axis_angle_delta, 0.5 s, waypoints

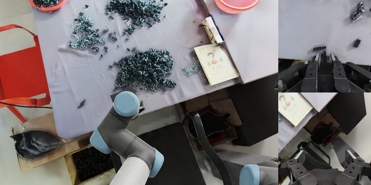R 320 -391 301, -3 -1 -100, -66 -75 2, 85. L 422 110 23, 0 0 -100, 14 -99 0, 22. Camera 316 99 834, 23 -6 -97, -26 -96 0

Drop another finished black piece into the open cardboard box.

right position: 0.0 0.0 0.0
left position: 0.0 0.0 0.6; gripper: 0.0
